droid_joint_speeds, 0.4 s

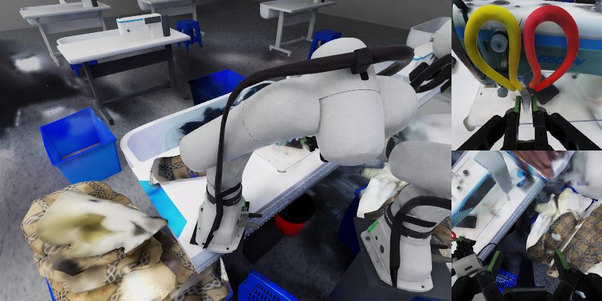R joints -4 -62 -7 -161 -2 126 -5, 348 -335 377, 45 0 -89, 0 -100 0, 86. L joints 50 -46 -115 -136 22 131 -132, 361 -3 102, 62 62 -48, 74 -66 10, 17. Camera -525 168 739, 75 15 -64, 20 -98 0

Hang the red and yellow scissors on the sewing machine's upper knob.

[0.00, 0.00, 0.00, 0.00, 0.00, 0.00, 0.00, 0.00, 0.02, -0.02, -0.02, -0.01, -0.01, 0.03, -0.01, 1.00]
